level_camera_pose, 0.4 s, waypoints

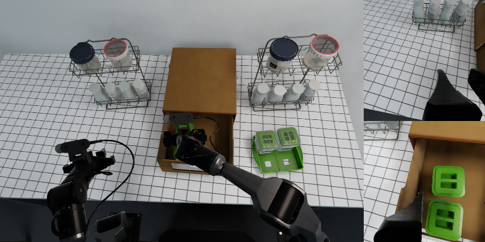R -61 757 328, -13 83 55, 99 11 7, 88. L -330 662 233, -12 71 69, 99 1 17, 35. Camera 915, -8 89 45, 100 9 0
R485689332487583555599511507088 L417665308488571569599501517035

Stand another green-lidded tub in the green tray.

R485707343500587550600500500088 L417665308488571569599500517034
